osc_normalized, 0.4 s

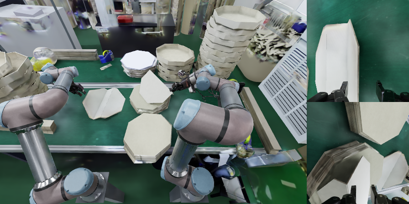R 598 -207 245, 15 68 -72, -36 72 60, 28. L 667 545 121, -6 -53 -85, 10 84 -53, 52. Camera -116 -54 970, 63 -1 -77, 0 -100 1

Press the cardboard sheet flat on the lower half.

[0.124, 0.049, 0.012, -0.148, 0.045, 0.088, 0.47, 0.000, 0.000, 0.000, 0.000, 0.000, 0.000, -0.20]
